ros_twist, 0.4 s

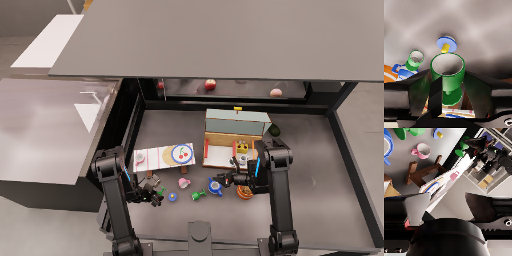R 325 -79 214, 26 90 -34, -52 43 74, 63. L 282 210 112, 26 -53 -81, 64 72 -27, 40. Camera -84 30 1219, 57 0 -82, -3 -100 -2

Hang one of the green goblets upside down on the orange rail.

right_twist: {linear: {x: -0.003, y: 0.016, z: -0.001}, angular: {x: 0.14, y: 0.01, z: 0.10}}
right_gripper: {position: 0.063}
left_twist: {linear: {x: -0.009, y: -0.127, z: 0.056}, angular: {x: -0.44, y: 0.02, z: -0.18}}
left_gripper: {position: 0.027}
